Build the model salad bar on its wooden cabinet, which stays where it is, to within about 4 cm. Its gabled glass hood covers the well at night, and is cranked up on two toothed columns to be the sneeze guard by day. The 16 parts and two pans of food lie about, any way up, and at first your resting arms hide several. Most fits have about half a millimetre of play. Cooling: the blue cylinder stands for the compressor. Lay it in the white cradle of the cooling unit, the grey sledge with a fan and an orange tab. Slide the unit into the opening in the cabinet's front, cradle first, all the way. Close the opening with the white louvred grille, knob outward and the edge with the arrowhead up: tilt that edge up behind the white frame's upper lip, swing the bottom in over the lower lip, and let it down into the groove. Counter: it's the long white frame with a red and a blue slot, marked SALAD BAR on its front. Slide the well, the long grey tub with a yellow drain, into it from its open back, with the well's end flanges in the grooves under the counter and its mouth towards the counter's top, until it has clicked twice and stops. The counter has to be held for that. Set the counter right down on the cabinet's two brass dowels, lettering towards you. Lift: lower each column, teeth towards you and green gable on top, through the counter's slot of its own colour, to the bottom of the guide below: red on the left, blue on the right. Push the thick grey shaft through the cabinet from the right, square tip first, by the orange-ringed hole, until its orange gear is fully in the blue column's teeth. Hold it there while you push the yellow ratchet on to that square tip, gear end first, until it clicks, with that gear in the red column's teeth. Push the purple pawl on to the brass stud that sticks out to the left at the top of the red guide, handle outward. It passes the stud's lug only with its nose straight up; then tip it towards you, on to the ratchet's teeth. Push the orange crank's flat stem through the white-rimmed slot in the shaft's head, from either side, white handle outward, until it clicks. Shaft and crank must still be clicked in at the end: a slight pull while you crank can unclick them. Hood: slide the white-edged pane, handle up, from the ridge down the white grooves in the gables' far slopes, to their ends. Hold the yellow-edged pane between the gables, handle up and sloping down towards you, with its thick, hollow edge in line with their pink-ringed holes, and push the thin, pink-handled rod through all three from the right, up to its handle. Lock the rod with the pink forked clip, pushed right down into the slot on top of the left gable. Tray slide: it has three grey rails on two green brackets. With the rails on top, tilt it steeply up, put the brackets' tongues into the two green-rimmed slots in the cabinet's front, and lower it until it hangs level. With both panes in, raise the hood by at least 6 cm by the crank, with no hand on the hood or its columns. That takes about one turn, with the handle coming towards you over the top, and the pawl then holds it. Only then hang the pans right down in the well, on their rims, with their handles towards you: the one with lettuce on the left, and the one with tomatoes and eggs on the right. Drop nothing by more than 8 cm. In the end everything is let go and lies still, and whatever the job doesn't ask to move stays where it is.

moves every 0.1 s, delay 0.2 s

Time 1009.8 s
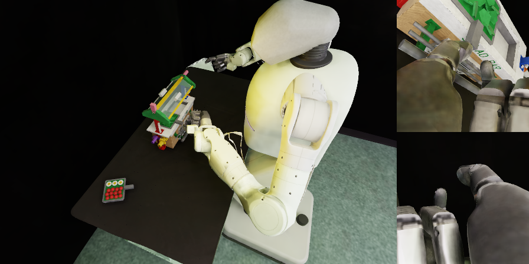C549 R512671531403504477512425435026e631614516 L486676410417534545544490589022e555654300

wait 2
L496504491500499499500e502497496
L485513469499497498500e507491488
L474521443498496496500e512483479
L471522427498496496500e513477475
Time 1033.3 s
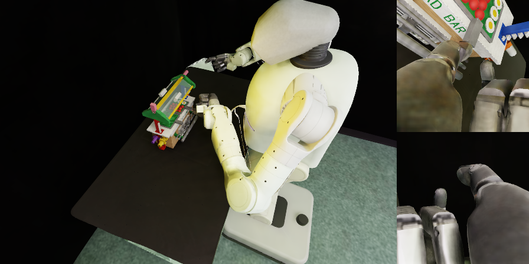C549 R512671531403504477512425435027e631614516 L497675434420541544543489589022e540657314

L505498498500500500518
L509497496500500500518
L509497496500500500509
L508497496
L507497496
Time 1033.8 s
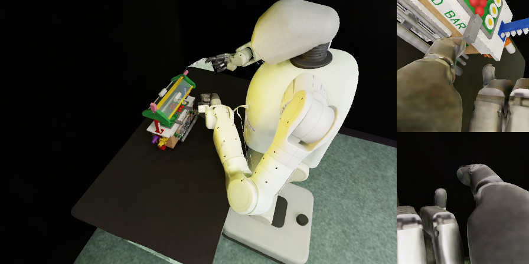C549 R512671531403504477512425435027e631614516 L499674433420541544543488589038e541657313

L507498497
L505498498
L505498498499500500518
L505499497500500500518
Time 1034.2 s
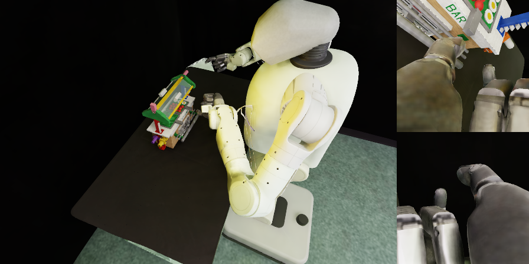C549 R512671531403504477512425435027e631614516 L502672432420541544543488589038e542656311

L505499497500500500509e497495495
L504498498e495495496
L503498499
L503499499
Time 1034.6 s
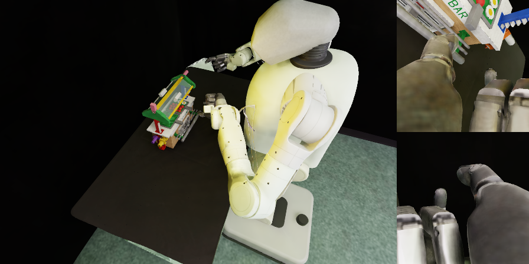C549 R512671531403504477512425435027e631614516 L504672431420542544543489590055e541655310

L503499498
L503499498
L503499499
L503499499
